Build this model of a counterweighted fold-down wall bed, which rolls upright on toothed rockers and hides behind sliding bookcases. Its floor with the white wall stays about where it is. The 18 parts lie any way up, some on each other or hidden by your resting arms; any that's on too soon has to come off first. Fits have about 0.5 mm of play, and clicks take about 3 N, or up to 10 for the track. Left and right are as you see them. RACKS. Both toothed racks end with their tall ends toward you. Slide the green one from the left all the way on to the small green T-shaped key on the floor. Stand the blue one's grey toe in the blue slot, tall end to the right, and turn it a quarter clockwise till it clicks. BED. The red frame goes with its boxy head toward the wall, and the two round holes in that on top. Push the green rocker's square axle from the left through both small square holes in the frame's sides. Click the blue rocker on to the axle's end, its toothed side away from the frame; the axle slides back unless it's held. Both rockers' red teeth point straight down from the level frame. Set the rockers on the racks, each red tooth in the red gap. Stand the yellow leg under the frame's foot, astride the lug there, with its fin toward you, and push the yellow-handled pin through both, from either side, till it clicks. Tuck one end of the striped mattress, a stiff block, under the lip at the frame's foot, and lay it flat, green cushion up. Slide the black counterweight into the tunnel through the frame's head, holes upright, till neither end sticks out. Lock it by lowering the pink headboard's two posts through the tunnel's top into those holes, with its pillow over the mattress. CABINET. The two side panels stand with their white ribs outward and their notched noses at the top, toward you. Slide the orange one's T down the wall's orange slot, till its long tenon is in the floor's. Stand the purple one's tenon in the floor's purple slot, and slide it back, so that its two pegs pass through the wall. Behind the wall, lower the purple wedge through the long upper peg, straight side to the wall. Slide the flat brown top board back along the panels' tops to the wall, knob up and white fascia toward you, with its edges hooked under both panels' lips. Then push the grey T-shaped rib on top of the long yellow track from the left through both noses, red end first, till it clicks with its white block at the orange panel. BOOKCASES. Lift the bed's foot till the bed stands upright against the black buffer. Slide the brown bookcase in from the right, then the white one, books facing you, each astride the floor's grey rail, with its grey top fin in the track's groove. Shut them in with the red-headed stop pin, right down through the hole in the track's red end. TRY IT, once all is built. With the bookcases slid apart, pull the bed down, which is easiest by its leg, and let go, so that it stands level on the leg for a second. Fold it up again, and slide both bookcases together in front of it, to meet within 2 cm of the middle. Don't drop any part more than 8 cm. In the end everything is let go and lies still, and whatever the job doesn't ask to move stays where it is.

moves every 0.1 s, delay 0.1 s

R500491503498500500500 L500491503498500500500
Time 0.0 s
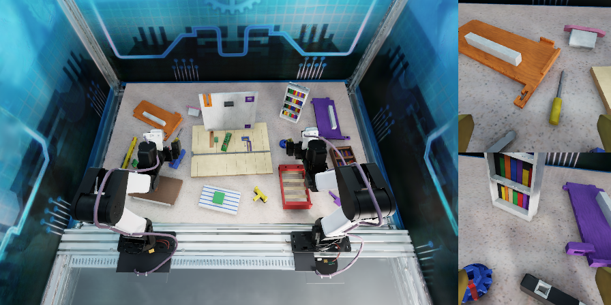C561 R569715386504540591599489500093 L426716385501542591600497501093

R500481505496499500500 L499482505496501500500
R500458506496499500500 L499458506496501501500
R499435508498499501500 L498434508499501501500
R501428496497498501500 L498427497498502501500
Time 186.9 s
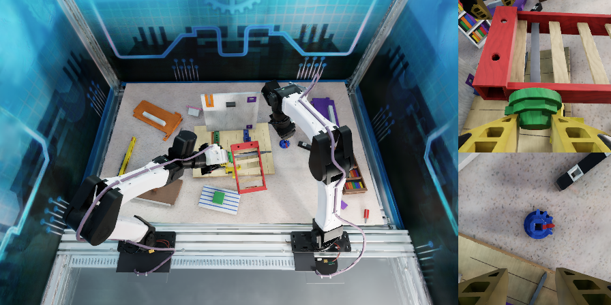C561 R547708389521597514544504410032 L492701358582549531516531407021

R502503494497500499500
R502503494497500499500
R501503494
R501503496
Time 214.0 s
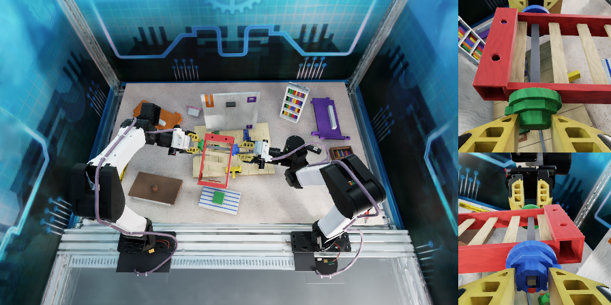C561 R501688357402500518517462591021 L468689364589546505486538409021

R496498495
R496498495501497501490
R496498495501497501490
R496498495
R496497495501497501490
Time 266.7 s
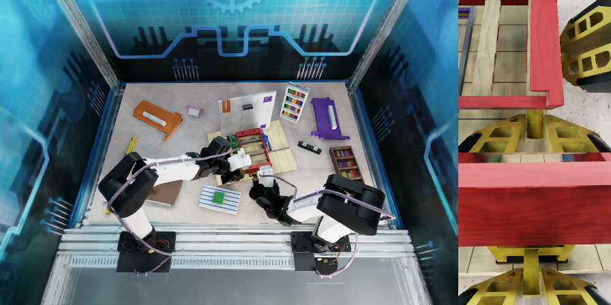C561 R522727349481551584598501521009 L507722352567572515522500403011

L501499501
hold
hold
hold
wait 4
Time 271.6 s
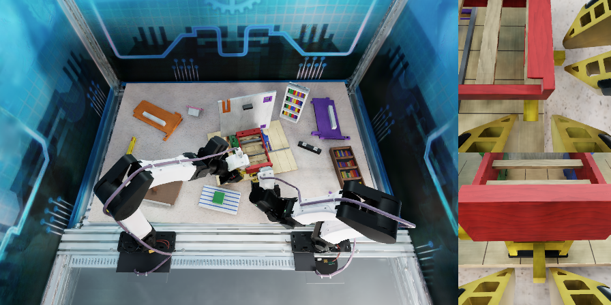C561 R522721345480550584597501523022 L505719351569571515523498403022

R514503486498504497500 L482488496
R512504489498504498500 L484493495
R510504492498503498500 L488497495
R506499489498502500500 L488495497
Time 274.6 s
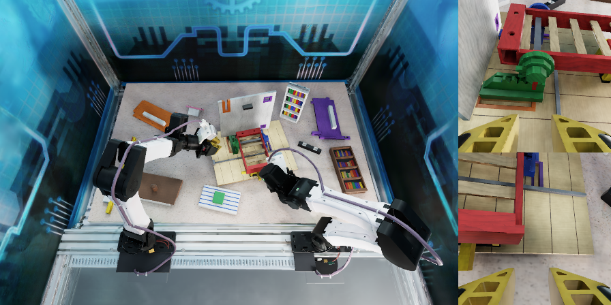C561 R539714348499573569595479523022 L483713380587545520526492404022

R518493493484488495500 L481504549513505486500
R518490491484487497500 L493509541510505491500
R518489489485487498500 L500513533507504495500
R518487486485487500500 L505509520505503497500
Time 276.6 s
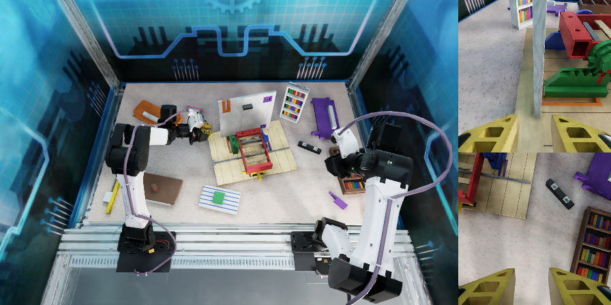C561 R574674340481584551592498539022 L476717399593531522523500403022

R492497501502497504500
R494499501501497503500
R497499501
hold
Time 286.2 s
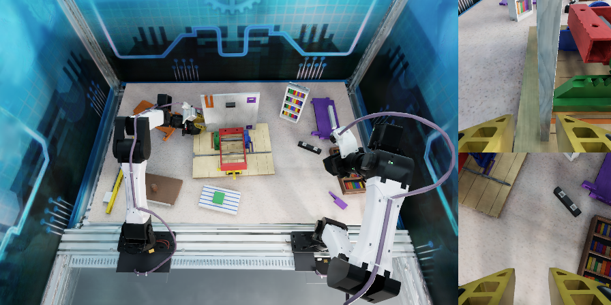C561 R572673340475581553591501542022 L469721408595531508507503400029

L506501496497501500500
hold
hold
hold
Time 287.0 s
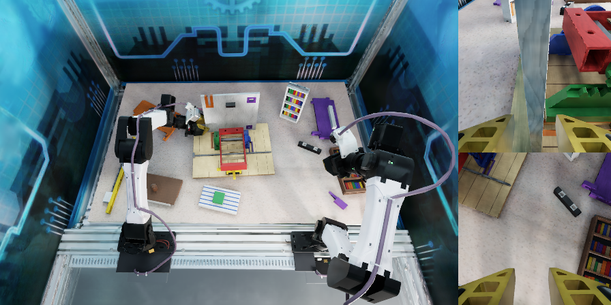C561 R572673340475581553591501542022 L472721407595532506506501400029

L487496497
L480493497
L474489500
L468486501504501500500
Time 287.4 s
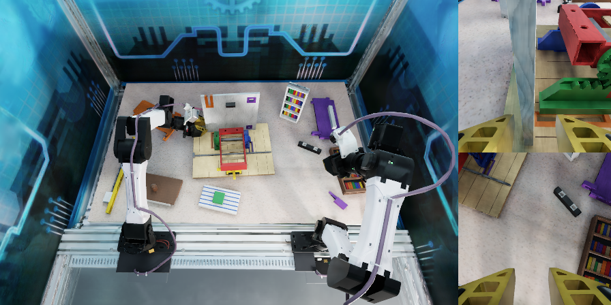C561 R572673340475581553591501542022 L469721406594533505506498400029

L466487499503502501500
L477492495
L488496492
L501504481499502506500
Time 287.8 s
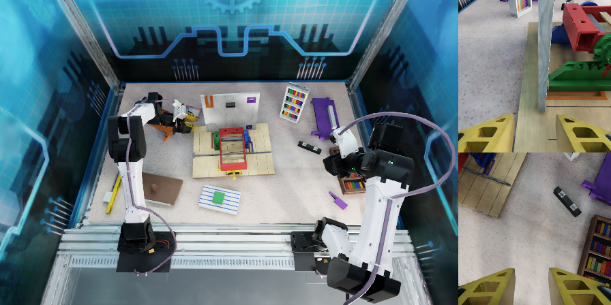C561 R572673340475581553591501542022 L459718408594534507507501400029

L507509474499502512500
L514516469500503515500
L518509476506504515500
L518500487511504512500
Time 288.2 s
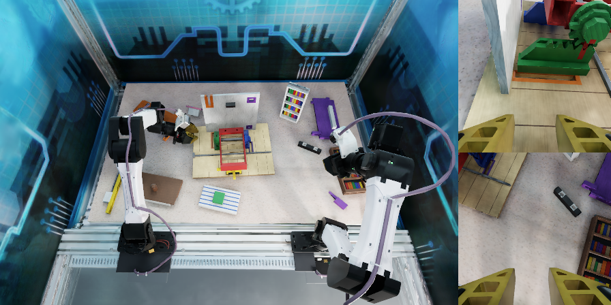C561 R572673340475581553591501542022 L461727397591541500505490401029

L511494497512502509500
L509494502511500507470
L509494504510500505470
L511495502508500505489
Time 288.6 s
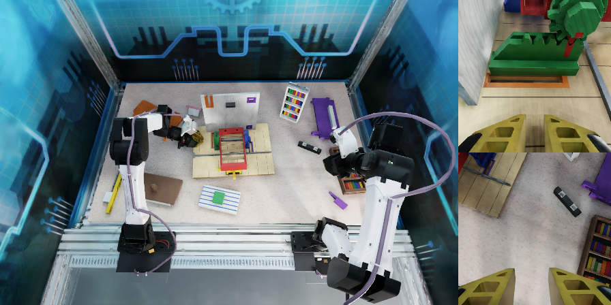C561 R572673340475581553591501542022 L465729393589546499502493400006

L511496501507501505500
L509497500506501505500
L508499500506501504500
L508500499506500504500
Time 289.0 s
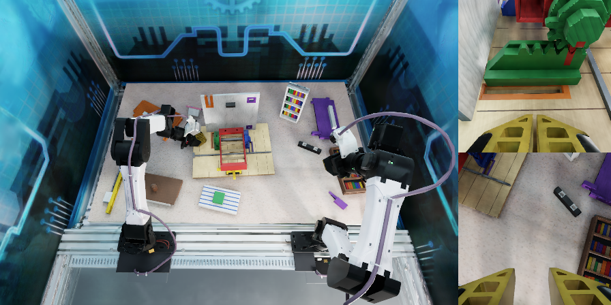C561 R572673340475581553591501542022 L468729393589546499502495400000

L509501499505501505500
L509502498505501505500
L507502499504501505500
L503502499504500505500
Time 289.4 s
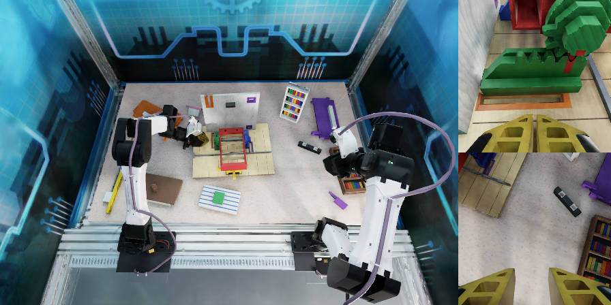C561 R572673340475581553591501542022 L471729393589545499501497400000

L501502499504500506500
L501502499504500505500
L500502499504500506500
L501502499503500506500
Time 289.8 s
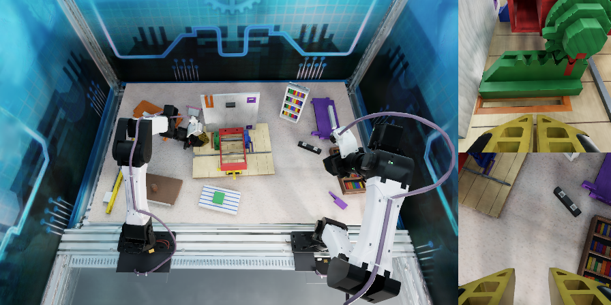C561 R572673340475581553591501542022 L471729393589545499501497400000

L500502499503500506500
L500502500502500505500
L499502500501500503500
L498502500
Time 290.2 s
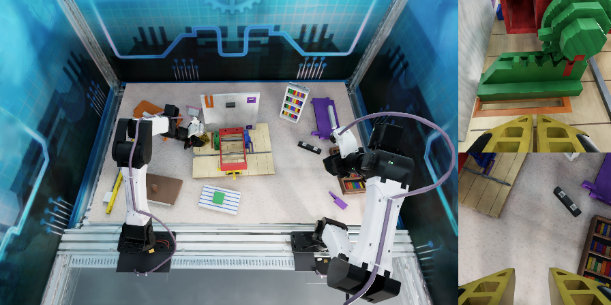C561 R572673340475581553591501542022 L472730393587549500500500400000

L498502500
L498502500
hold
L504501501500499501500
L508501502
L510501503
L511502503500499501500
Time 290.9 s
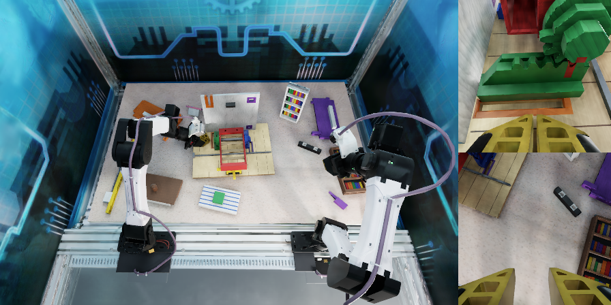C561 R572673340475581553591501542022 L472730393587550501501500400000

L511502502
L511502501
L511502499
L510502499500501499500
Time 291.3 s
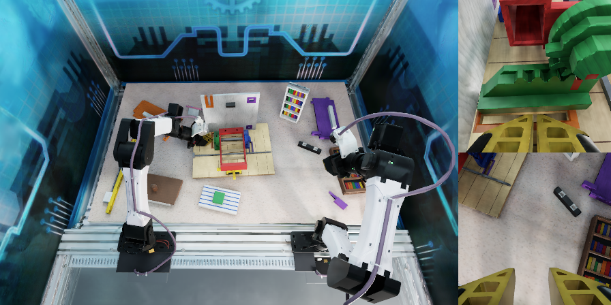C561 R572673340475581553591501542022 L475730393586551502502501400000

L508502499
L506502498
L505502498
L505502498
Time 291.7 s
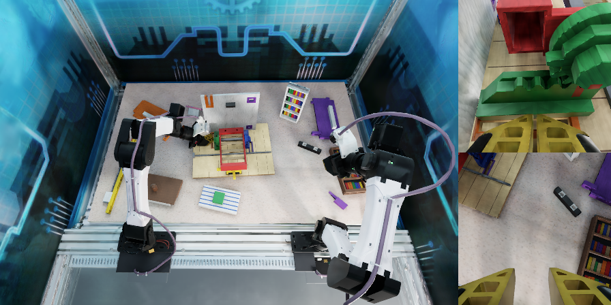C561 R572673340475581553591501542022 L476730394586551502502501400000

L505502498
L504502498
L504502498
L504502498
L503502498
L503502498
L503502498
L503502498
L503502498
L503502498
L503501498
L503502498
L503502498
L503501498
L495501498500501500500
L488500498
L480497497
L473493497
L467489491497499502514
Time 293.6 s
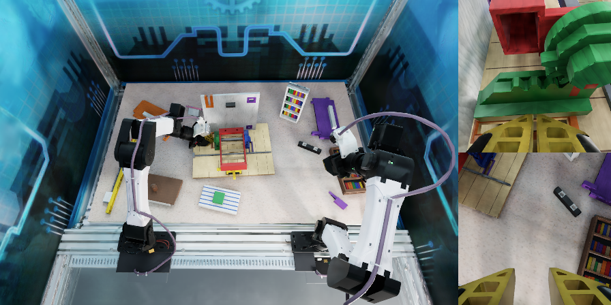C561 R572673340475581553591501542022 L476730393586551501499503400000

L464484487495498504511
L473475467495499508540
L484466447494500512540
L490459428495502514540
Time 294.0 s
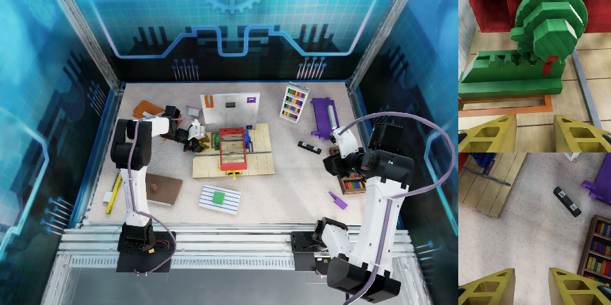C561 R572673340475581553591501542022 L471729387585553498499498400036

L495457412493503513523
L499460411500506512511
L498465411504508512500
L497473421508510510500
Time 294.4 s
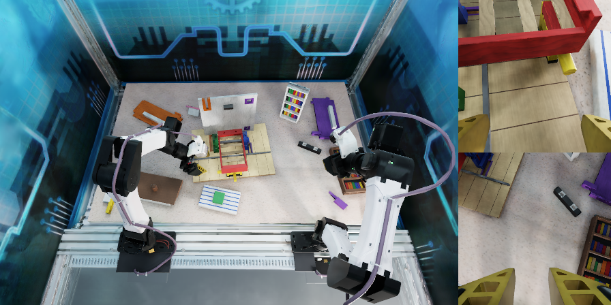C561 R572673340475581553591501542022 L472720357576564488491492401068

L495480431509510508500
L492486452508506505500
L492489467506504503500
L492490486505500501500
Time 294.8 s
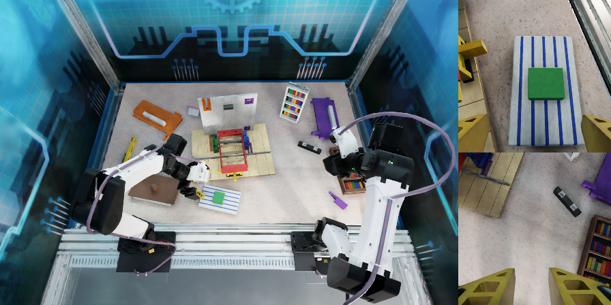C561 R572673340475581553591501542022 L473716334569570482477497403068

L494490497504498500500
L494490502504497500500
L495489503504497499500
L495488503504498499500
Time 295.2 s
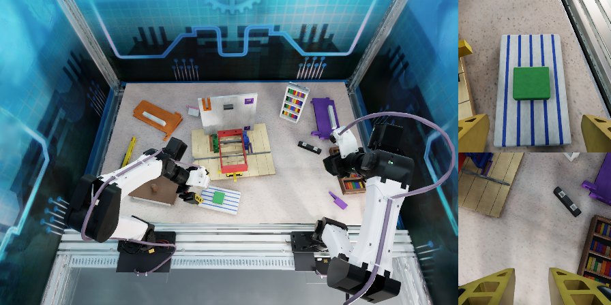C561 R572673340475581553591501542022 L473717331568571481476497403068

L495488503504498499500
L496489504503498499500
L497493503
L497496503
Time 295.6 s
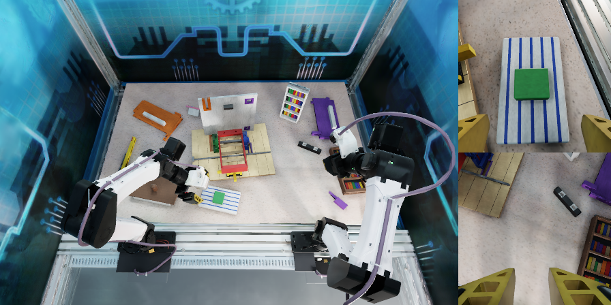C561 R572673340475581553591501542022 L472715331568571483476500403068

L499497503
L500497503
L501497503
L501497503
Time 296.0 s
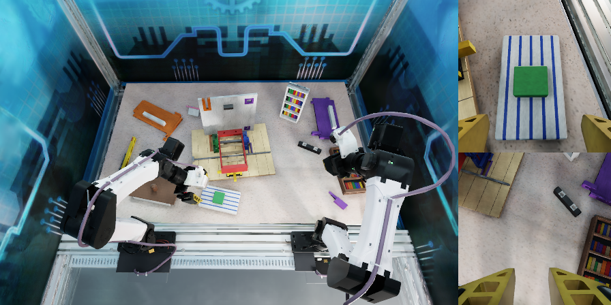C561 R572673340475581553591501542022 L472714331568571483477499403068

L501497503
L501498503
L501499502
hold
hold
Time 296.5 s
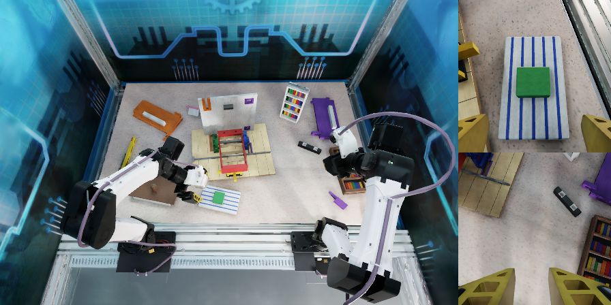C561 R572673340475581553591501542022 L472714331568571484477500403068

hold
L508508502501499499500
L515515502501498499500
L521523501500497499500
L523531497498497499500
L522533497497497500500
L520530499498496500500
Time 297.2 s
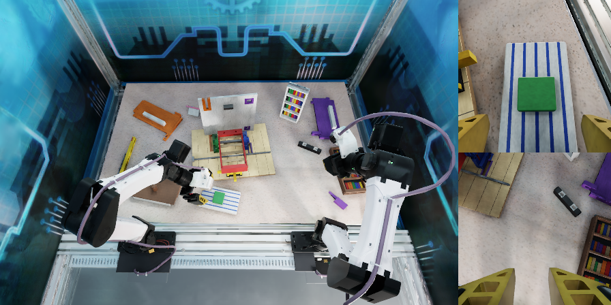C561 R572673340475581553591501542022 L477718331569571485477501403069

L517523501499497499500
L515520501500497499500
L512518500
L511518497
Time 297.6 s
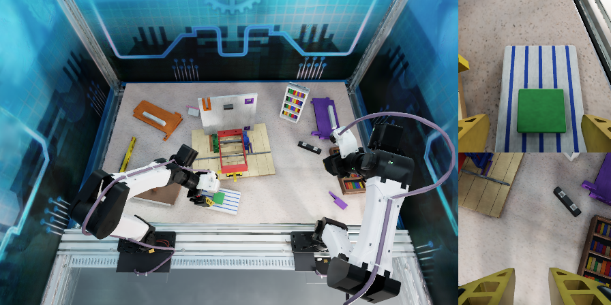C561 R572673340475581553591501542022 L482723331570570486479502402069

L509517496
L507517495
L506517493498500501500
L505518492
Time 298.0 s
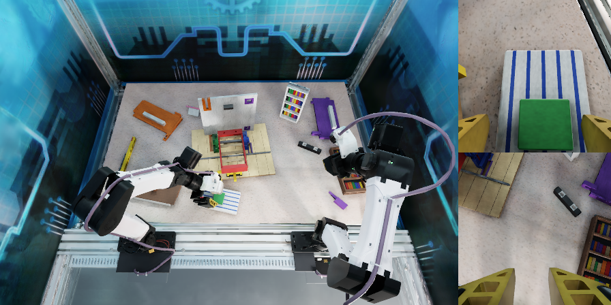C561 R572673340475581553591501542022 L484725331570570487479502402069

L504517492497500501500
L502514493
L501512494
L500511494
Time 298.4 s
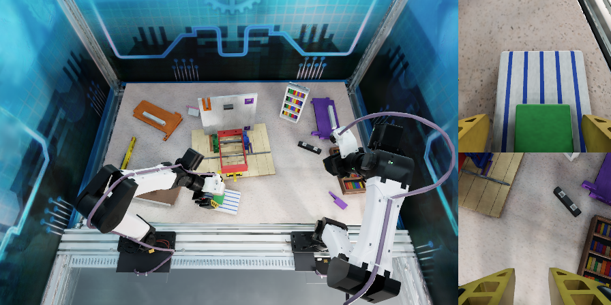C561 R572673340475581553591501542022 L486727330570570486479502402069

L500511494
L500511494
L500510495
L500505497
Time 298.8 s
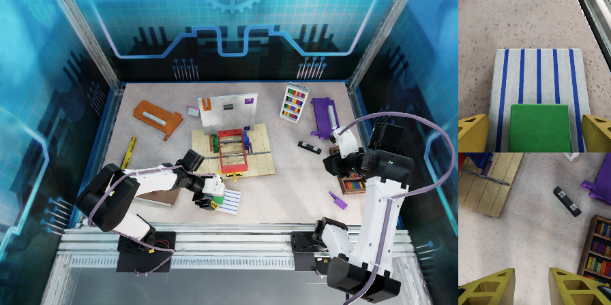C561 R572673340475581553591501542022 L486728329570570485479500402069

L500503499
L499502498
L499502498
L499502498
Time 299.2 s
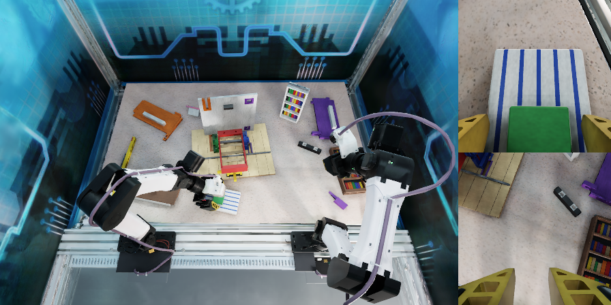C561 R572673340475581553591501542022 L486729329570570485479501402069

L498502498
L498502498
L498502498
L498502498
L499502498
L498502498
L498502498500501501460
L498502498499501501460
L498502499499500502460
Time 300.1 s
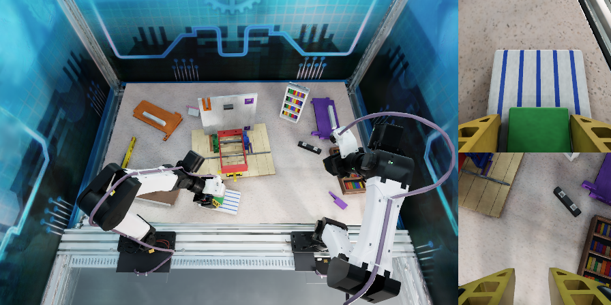C561 R572673340475581553591501542022 L486729329571569485479501402047

L498502499499500502460
L498502499499500502460
L498502499499500502460
L498502499
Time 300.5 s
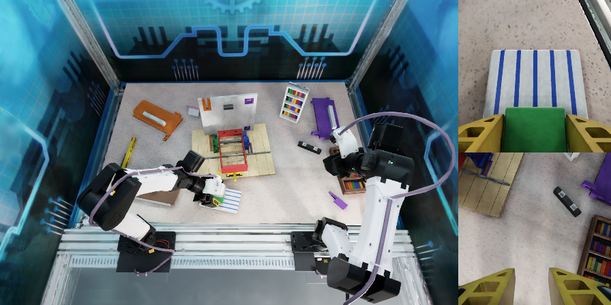C561 R572673340475581553591501542022 L486729329571569486479501402044

L498502499
L498502499
L498502499
L498502499
L498501499
L498502499
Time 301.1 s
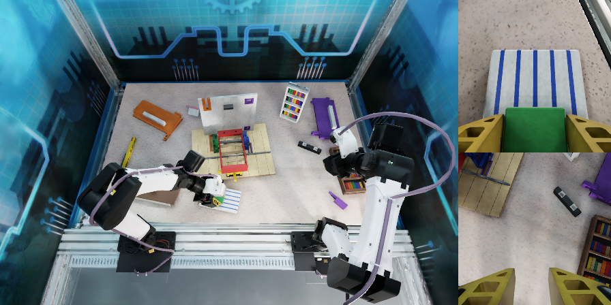C561 R572673340475581553591501542022 L486729329570569485479500402044

L498501499
L498501499
L499501499
L499501498
L499501498
L499501499
R497500515505496500506 L498494498
R495500531510491500506 L497487497498499502490
R491502552517485501515 L498478497497498503490
R487506568522480502512 L501471498497496503490
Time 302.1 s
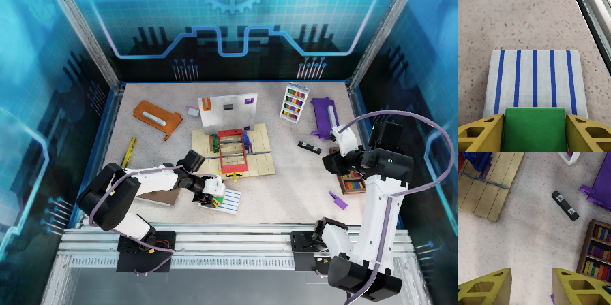C561 R572673343474580554590499544030 L485728328568571484478499402044

R480508575526476502519 L507468496496493503490
R474505579531473502513 L514465494495490503490
R468502573534471502519 L519463492495488502490
R464498568537471502513 L522462493495485502490
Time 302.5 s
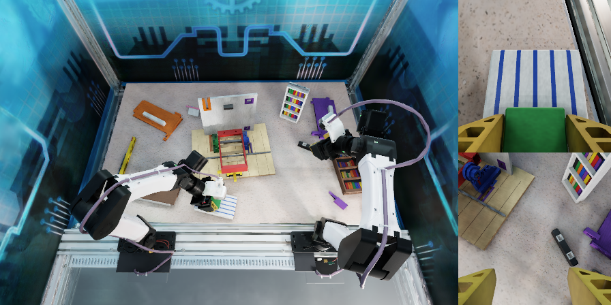C561 R568680363460571558579494562054 L483725323558579480482488402044

R458500559539469502521 L523460493496483501490
R453502552540467503515 L525458494497481500490
R447504540541465503522 L524456493498479499490
R444504531543464503515 L524455492498478498490
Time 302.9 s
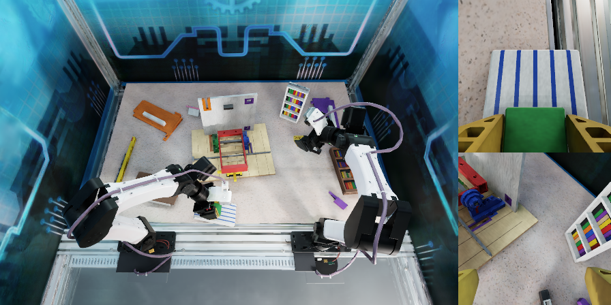C561 R557687380441553561559478577081 L484721315548586479495479402044

R442503515545464503508 L522455492498477497490
R443502503545464504500 L521455492498477496490
R444503487546464504500 L520454492499477495490
R445503476546464505500 L519453490499476494490
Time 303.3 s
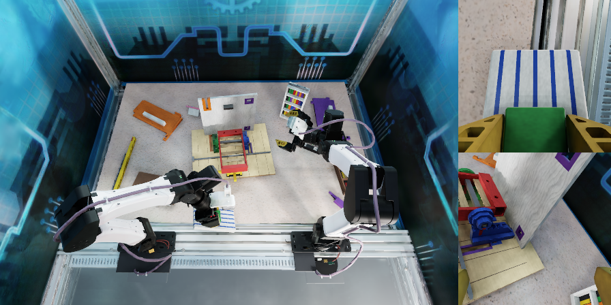C561 R541695384420532551534454582092 L483716307539591483513476404044

R452503466544466505500 L516451488500474492490
R458501460542468505500 L513449486500472491490
R470498463535475504500 L509445483499469490490
R477499467527480503500 L506442482498465489490
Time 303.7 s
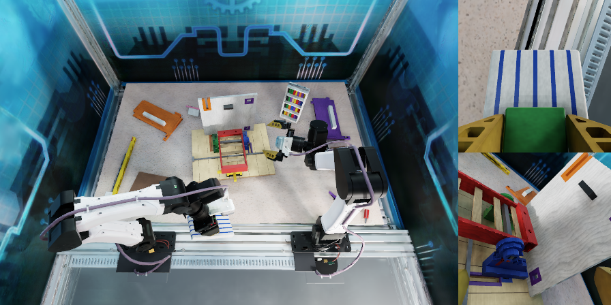C561 R527701376406514531513429569092 L480709300533594490532479408044

R486497477519487502500 L499439482498462486490
R491498484512492502500 L493438484497459484490
R495500488507495501500 L505438505501454480490
R496503490503496501500 L521439526505449478490
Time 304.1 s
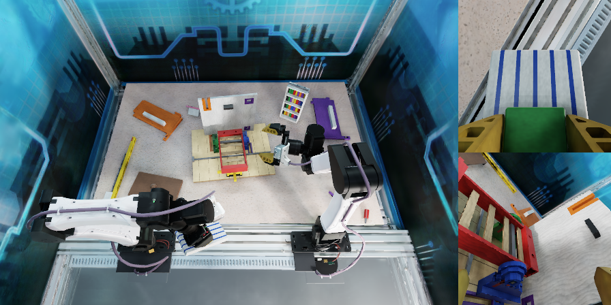C561 R523699372403507523507418556092 L474697291534594502555482419044

R496504490501496501500 L545450553512451478490
R496505491500497500500 L561460570517457479490
R496505492 L566469583520462481490
R498503495 L568470591522464480490
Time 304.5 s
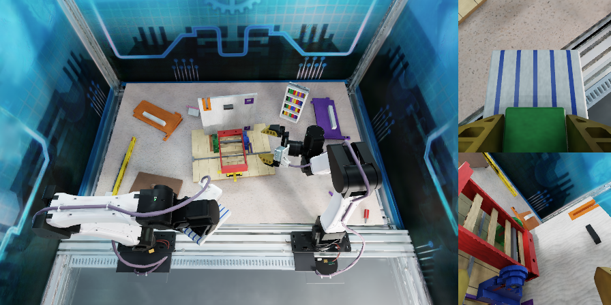C561 R522700370402506521506417555092 L479690304527592530583493445044

R499501498 L564468595524468478490
L559467599526469478490
L548472602526470480490
L540475605527471482490
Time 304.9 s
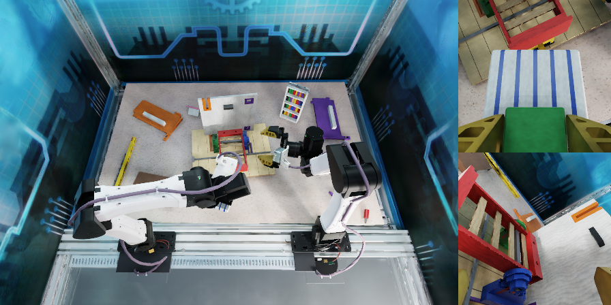C561 R522700369402506520506417555092 L489692331510584554596507472044

L529479605528472483490
L522481605529473485490
L520488590526479484490
L520494576522485483490
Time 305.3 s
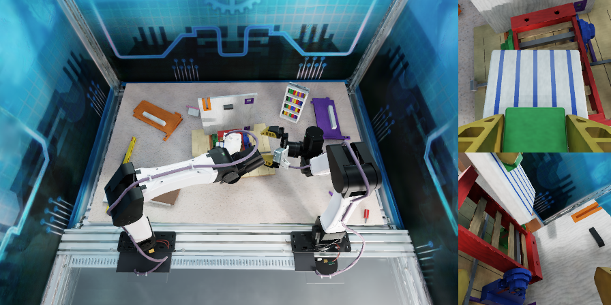C561 R522700369402506520506417555092 L491697358489573568599515499044

L519495553517491482490
L519495540514494482490
L518489529513496483490
L518486523512497484490
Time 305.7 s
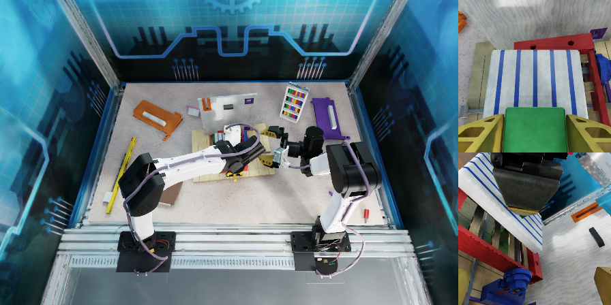C561 R522700369402506520506417555092 L491702370484568572599514508044

L516487520510497485490
L515487519510497485490
L515487519509497486490
L515487519509497486490
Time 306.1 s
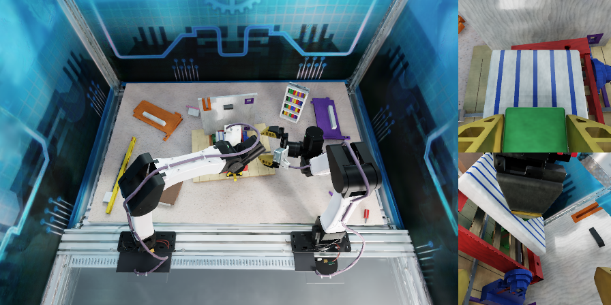C561 R522700369402506520506417555092 L491702371485567573599513508044

L514487517508497486490
L514487514508498487490
L514488511507499489490
L513488508506499491490
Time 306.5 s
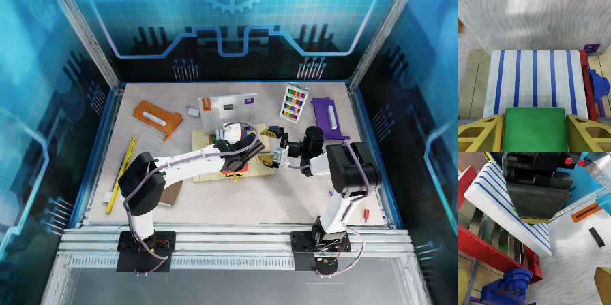C561 R522700369402506520506417555092 L492702373487565575599508510044

L510489507505499492490
L507491505504499494490
L505493503503500496490
L503494502
